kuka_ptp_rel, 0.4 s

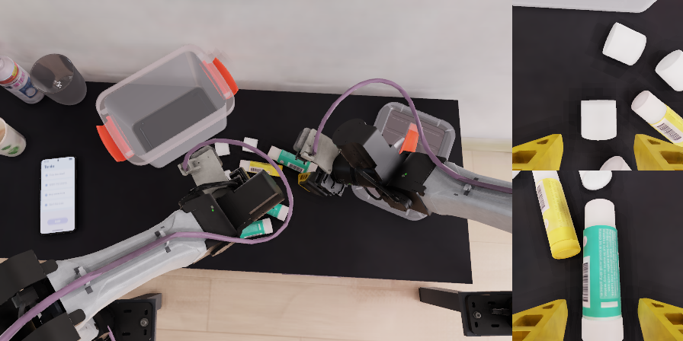R joints 50 116 67 -3 -9 -11, 294 -12 37, 27 56 -78, 90 -44 -1, 48. L joints -56 100 55 -28 -28 -83, 255 157 48, 53 5 -85, 45 -86 23, 47. Camera 109 102 771, 23 -1 -97, -2 -100 0

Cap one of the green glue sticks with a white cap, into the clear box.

R: PTP_REL {A1 0.22, A2 3.96, A3 0.71, A4 3.99, A5 0.05, A6 0.14}
L: PTP_REL {A1 0.81, A2 4.33, A3 -0.96, A4 5.40, A5 0.08, A6 0.50}
L: GRIP(46.0)
